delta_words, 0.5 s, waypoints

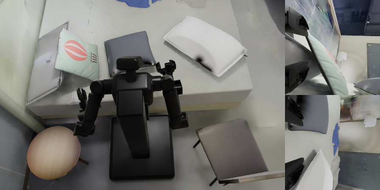R 65 1738 1200, -16 24 96, 98 -2 17, 82. L -623 1797 996, -24 -39 89, 6 91 41, 67. Camera 1953, -6 89 45, 100 6 0

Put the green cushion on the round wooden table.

L left 16 down 3 away 4 tipnear 9 ccw 7 tipleft 23 close 8
